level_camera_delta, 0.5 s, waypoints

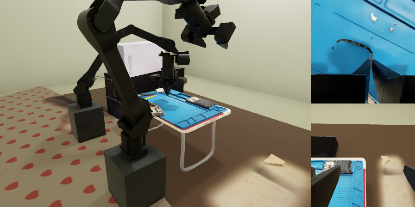R 210 42 692, 63 61 49, 62 0 -79, 86. L 60 292 918, 0 100 0, 90 0 -44, 2. Camera 346, 0 36 93, 100 0 0

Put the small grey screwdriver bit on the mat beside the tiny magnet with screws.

R500500500500500500501 L557534497500530498498
